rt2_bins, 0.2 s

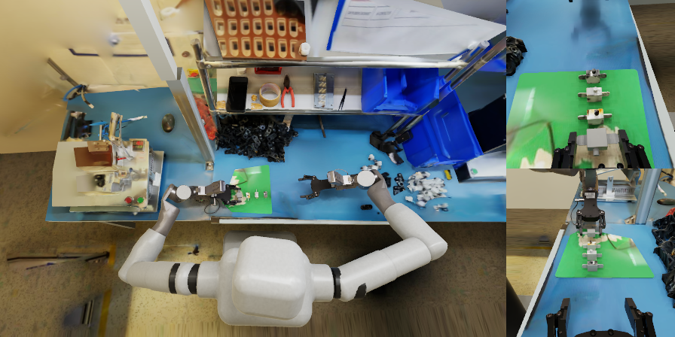R 354 -170 99, -8 94 -35, 100 8 0, 69. L 328 112 38, 7 -86 -50, -100 -8 0, 51. Camera 72 30 1203, 32 1 -95, 3 -100 -1

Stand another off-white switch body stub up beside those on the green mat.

0 128 128 128 128 128 128 2 131 127 128 132 121 126 217
